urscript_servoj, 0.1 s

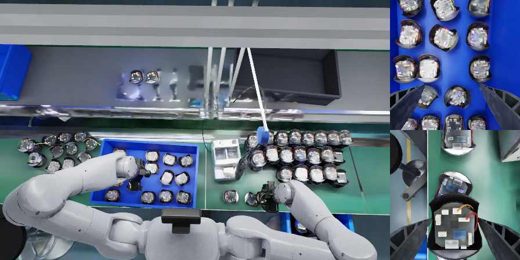R joints -69 26 21 -125 17 0 37, 155 -367 76, 0 21 -98, 100 0 0, 64. L joints 110 54 -84 -138 -63 17 -25, 229 224 158, 0 -12 -99, -100 0 0, 80. Camera 71 -45 1254, 35 2 -94, 2 -100 -1
servoj([-1.2094, 0.4611, 0.3579, -2.1796, 0.2965, -0.0002, 0.6468]) # right
rq_move(57) # right
servoj([1.9161, 0.9355, -1.4731, -2.4160, -1.1026, 0.2973, -0.4421]) # left
rq_move(8) # left

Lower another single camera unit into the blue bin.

rq_move(99) # right
servoj([1.9348, 0.9527, -1.6162, -2.4509, -1.2224, 0.3733, -0.4187]) # left
rq_move(7) # left
